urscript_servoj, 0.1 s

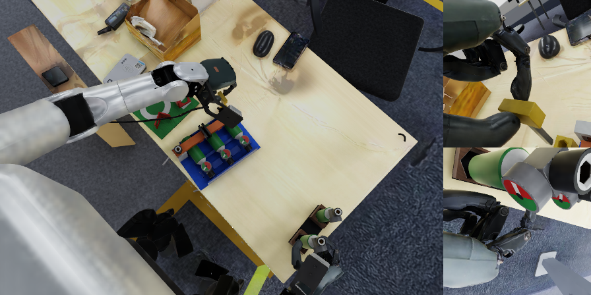R joints 13 -4 18 -90 6 -22 -15, 331 -208 118, 62 71 -32, 78 -61 15, 33, tips 23 101 130, 3 146 140, -23 94 76, -48 99 82, -69 120 74. L joints -35 21 -38 -67 -48 -30 6, 483 220 108, 1 -1 -100, -97 25 -2, 9, tips 20 -67 81, 8 -126 133, -18 -102 65, -33 -120 76, -54 -128 64. Camera 180 -41 901, 23 20 -95, 66 -75 0
servoj([0.2323, -0.0737, 0.3175, -1.5702, 0.1020, -0.3772, -0.2686]) # right
rq_move(169) # right
set_thumb([0.023, 0.101, 0.130]) # right
set_index([0.003, 0.146, 0.140]) # right
set_middle([-0.023, 0.094, 0.076]) # right
set_ring([-0.048, 0.099, 0.082]) # right
set_little([-0.069, 0.120, 0.074]) # right
servoj([-0.6175, 0.3741, -0.6557, -1.1742, -0.8454, -0.5155, 0.1100]) # left
rq_move(235) # left
set_thumb([0.020, -0.067, 0.081]) # left
set_index([0.008, -0.126, 0.133]) # left
set_middle([-0.018, -0.102, 0.065]) # left
set_ring([-0.033, -0.120, 0.076]) # left
set_little([-0.054, -0.128, 0.064]) # left

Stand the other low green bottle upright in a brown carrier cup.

servoj([0.2360, -0.0437, 0.2974, -1.5538, 0.1152, -0.3538, -0.2834]) # right
rq_move(255) # right
set_thumb([0.023, 0.100, 0.130]) # right
set_index([0.003, 0.147, 0.140]) # right
servoj([-0.6263, 0.3413, -0.6629, -1.0615, -0.8674, -0.4473, 0.0869]) # left
rq_move(255) # left
